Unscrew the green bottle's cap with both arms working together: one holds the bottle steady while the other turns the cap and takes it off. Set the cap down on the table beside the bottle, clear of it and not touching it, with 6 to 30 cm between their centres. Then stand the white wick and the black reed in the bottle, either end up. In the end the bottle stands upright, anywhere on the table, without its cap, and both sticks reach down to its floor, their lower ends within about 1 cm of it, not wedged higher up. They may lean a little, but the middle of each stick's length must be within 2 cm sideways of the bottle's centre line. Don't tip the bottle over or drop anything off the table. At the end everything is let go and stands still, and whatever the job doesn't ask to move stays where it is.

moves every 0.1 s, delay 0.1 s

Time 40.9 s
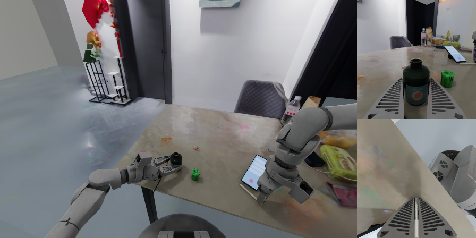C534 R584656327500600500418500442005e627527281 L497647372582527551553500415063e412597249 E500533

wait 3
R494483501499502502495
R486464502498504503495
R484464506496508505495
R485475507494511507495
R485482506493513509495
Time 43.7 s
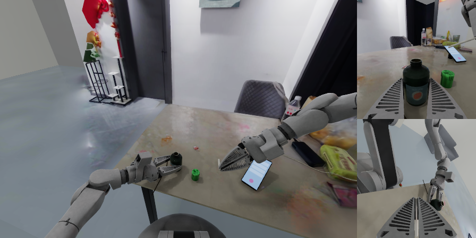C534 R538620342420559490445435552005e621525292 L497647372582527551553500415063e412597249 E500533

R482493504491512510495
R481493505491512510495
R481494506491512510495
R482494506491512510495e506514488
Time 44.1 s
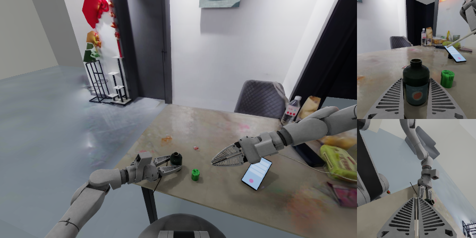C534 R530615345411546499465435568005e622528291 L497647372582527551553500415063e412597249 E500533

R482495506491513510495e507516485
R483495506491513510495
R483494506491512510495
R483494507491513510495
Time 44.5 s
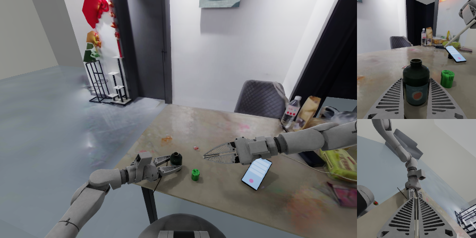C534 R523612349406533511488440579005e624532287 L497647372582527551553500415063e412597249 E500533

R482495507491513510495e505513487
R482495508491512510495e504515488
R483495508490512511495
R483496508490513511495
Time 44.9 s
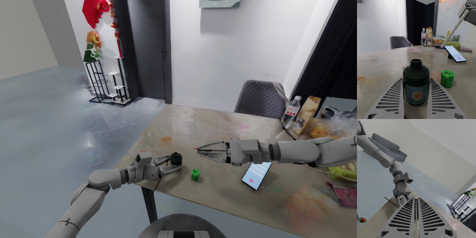C534 R516608354405521524511449586005e625536283 L497647372582527551553500415063e412597249 E500533

R482495509491513510495
R482494510491512510495
R483493510491512511495
R482495509491512511495
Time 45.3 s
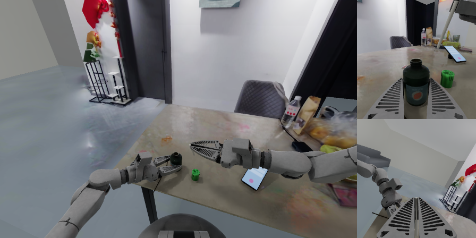C534 R510606358408513538531461587005e625539282 L497647372582527551553500415063e412597249 E500533

R482496509491512510495
R482496509490512510495
R482496510490512511495
R482498509491511510495
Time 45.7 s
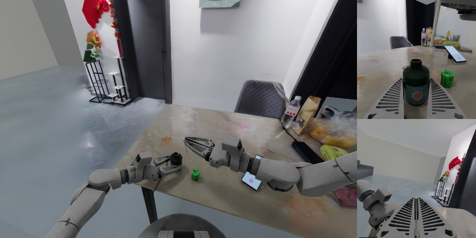C534 R504602365416504555553480582005e623544284 L497647372582527551553500415063e412597249 E500533

R484501507492509509495
R488502504494507507495e494516502
R490504503495505505495e495514501
R493508503496503503495
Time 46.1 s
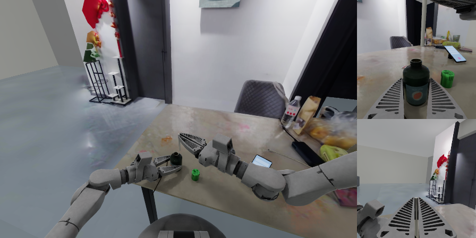C534 R498601369424500565564494576005e620550286 L497647372582527551553500415063e412597249 E500533

R494506503497502503495
R496504503498503503495
R496502502498503503495
R495502502498502502495
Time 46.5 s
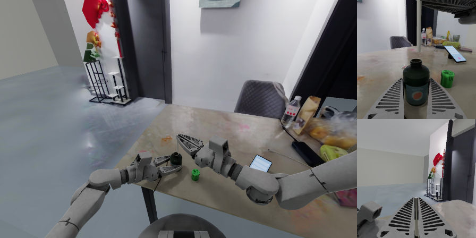C534 R497603370426500567567498574005e619553287 L497647372582527551553500415063e412597249 E500533

R495502503498502502495
R496501503498502502495
R498501500
R499500500
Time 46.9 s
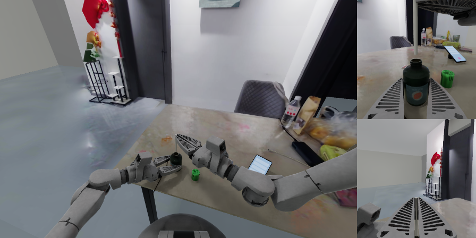C534 R495604371428500570570501572005e617555289 L497647372582527551553500415063e412597249 E500533

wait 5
R501502499
R502504499
R501506499
R499507499
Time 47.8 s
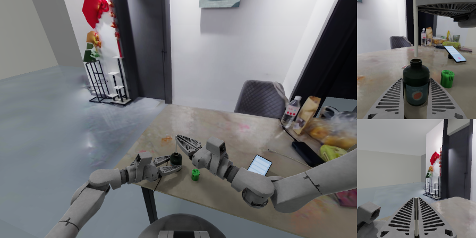C534 R496606371429501570570502571005e617556289 L497647372582527551553500415063e412597249 E500533

R499510498
R499512498
R497517497
R496522496
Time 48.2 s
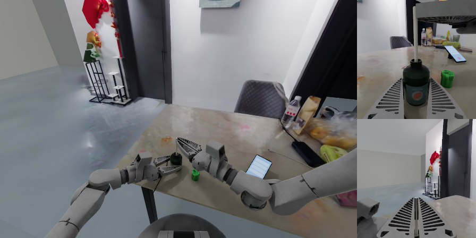C534 R496610372429500570570502571005e615559289 L497647372582527551553500415063e412597249 E500533

R495526495
R495525495e490522494
R496518495e493518493
R497517493
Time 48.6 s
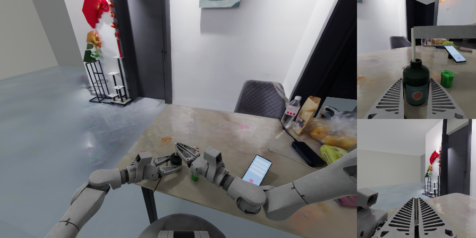C534 R495619372429500571571502571005e611566288 L497647372582527551553500415063e412597249 E500533

R497514494
R497511496
R497509496
R497506497
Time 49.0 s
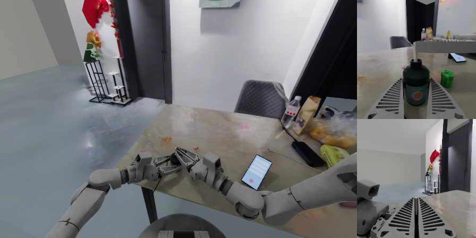C534 R495625371429500570570502571005e609570287 L497647372582527551553500415063e412597249 E500533

R498503498
R498503498
R499504499
R499505498
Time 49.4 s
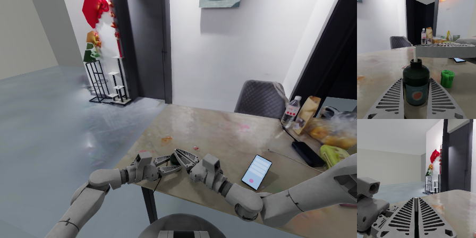C534 R494627371429500570570502571005e608571287 L497647372582527551553500415063e412597249 E500533

R499505498
R498503498
R498501499
hold
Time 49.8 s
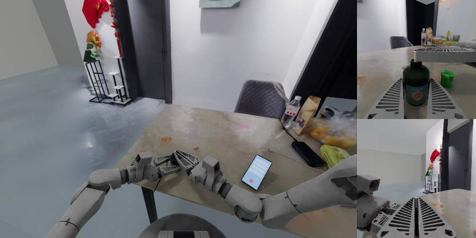C534 R494628370429500570570502571005e607572287 L497647372582527551553500415063e412597249 E500533

hold
hold
hold
hold
hold
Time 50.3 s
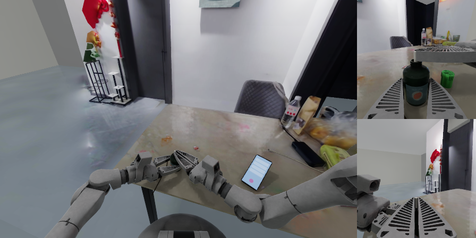C534 R494628370428500570570502572005e607572287 L497647372582527551553500415063e412597249 E500533

hold
R500500500500500500521 L500500500500500500526
R500500500500500500521 L500500500500500500526
R500500500500500500517 L500500500500500500521
hold
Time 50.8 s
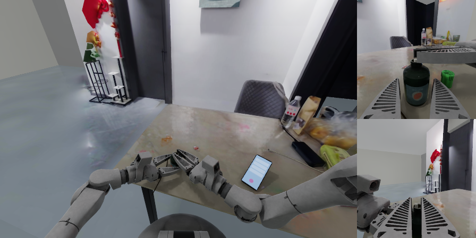C534 R494628370428500570570502572023e607573287 L497647372582527551553500415084e412597249 E500533

hold
hold
hold
R504500496500500500513 L487497492
R509500492500500500513 L475494484
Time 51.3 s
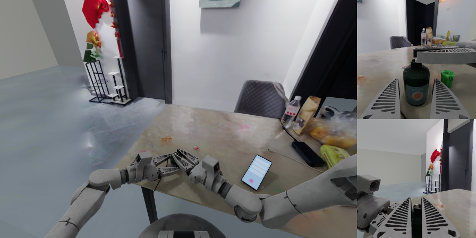C534 R494628370428500570570502572027e607572286 L496647372582527551553500415086e412597248 E500533

R511500488501499500508 L469494478
R509502490 L479497482
R512503488500500500513 L487498487503506504500
R516503483499500500513 L489497489506512507500
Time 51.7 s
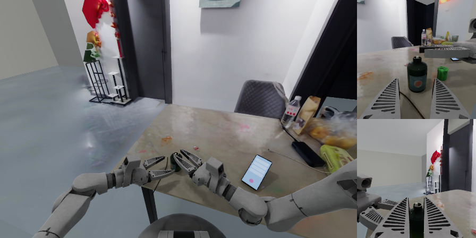C534 R498627367428499569569502572039e609572284 L486645366582527550552501415086e407594243 E500533

R519503480499500499519 L488498494508515510500
R519502481500500499514e514497480 L490499496509516511500
R512502489500501500508e509500484 L493499497509516511493e479479535
R505504494 L492499498509516511493e479476537
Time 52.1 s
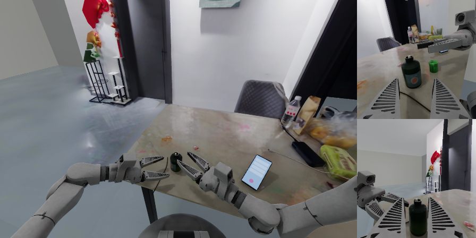C534 R504627361428499570570502572060e613571280 L484644362588533536532515407085e402589251 E500533

R500503497 L488498500509516511488
L490496500509516511493
L492498499509516511489
L492498499509516511492e490475534
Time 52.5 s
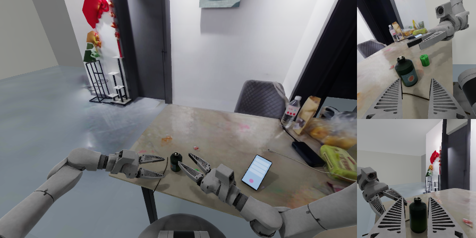C534 R504628360428499570570503572061e614571278 L481644360589541522511527404072e397583263 E500533

L492498499509516510488e489472534
L487495503510515511493
L489494502510516510490
L492497499509516510493
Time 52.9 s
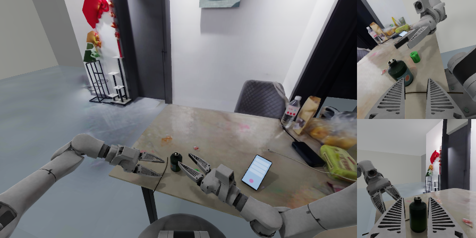C534 R504628360428499570570502572061e614571278 L479644358585553505481539410055e395574277 E500533

L493497499509516510488e497475527
L491497499510516511493e496471527
Re502501494 L489494503510515511489
Re502501494 L490495503510515511493
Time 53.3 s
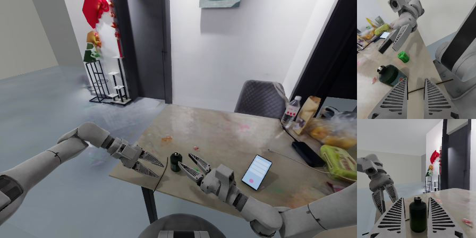C534 R504628360428499570570502572061e614571278 L477644355578563494459544420042e395566286 E500533

R500503496 L493497499510516510489
R499501498 L494499498510517510493
L497501500509517511493e505478522
L500501503510517511500
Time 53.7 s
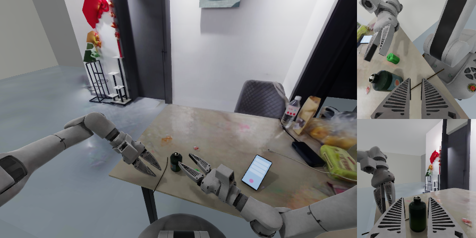C534 R505628360429499570570502571061e614571277 L474645354564576486434545440027e396558294 E500533

L503499508510516510500
L505502504509517509500
L505502504509517510500
L504502505509517510500
